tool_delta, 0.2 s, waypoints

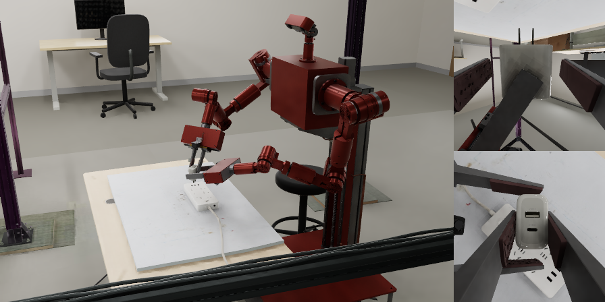R -128 728 1780, -24 85 -47, -88 0 47, 27. L -127 741 1778, -86 26 44, -46 1 -89, 75. Camera 870, 0 34 94, 100 0 0

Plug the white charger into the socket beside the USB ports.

R500500500500500500473 L499501490500500500501
